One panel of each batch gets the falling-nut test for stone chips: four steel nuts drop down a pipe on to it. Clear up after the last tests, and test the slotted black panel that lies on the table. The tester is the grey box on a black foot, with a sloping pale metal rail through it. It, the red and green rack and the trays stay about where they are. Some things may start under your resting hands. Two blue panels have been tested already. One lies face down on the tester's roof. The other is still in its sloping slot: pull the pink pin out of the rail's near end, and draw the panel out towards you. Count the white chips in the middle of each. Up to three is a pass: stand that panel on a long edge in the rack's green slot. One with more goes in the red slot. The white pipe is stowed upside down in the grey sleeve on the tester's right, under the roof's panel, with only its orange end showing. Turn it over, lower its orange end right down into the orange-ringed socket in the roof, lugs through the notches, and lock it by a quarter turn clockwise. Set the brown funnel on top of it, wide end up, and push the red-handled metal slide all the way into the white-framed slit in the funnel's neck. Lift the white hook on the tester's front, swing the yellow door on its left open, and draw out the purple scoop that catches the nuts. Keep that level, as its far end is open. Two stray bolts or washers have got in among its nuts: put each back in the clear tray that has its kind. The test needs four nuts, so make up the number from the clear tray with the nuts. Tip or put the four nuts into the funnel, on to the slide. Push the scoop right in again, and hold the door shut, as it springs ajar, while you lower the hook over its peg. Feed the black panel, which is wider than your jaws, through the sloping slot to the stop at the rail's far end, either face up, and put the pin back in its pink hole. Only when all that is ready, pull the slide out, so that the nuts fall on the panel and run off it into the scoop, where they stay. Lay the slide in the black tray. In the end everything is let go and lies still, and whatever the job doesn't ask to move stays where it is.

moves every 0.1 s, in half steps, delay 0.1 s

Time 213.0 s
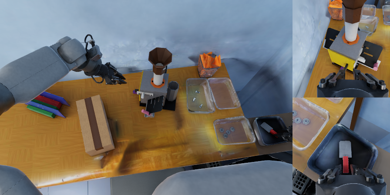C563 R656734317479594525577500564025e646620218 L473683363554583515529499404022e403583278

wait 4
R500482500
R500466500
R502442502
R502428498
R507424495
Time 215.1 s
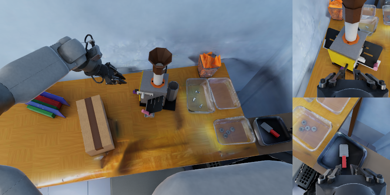C563 R658712314479595525577500564025e644619210 L473683363554583515529499404022e403583278

hold
hold
hold
hold
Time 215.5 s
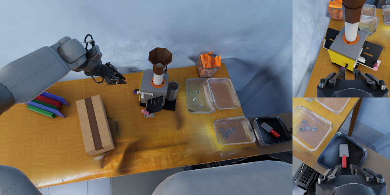C563 R658712314479595525577500564025e644619210 L473683363554583515529499404022e403583278

hold
hold
hold
hold
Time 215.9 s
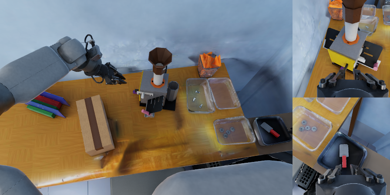C563 R658712314479595525577500564025e644619210 L473683363554583515529499404022e403583278

done
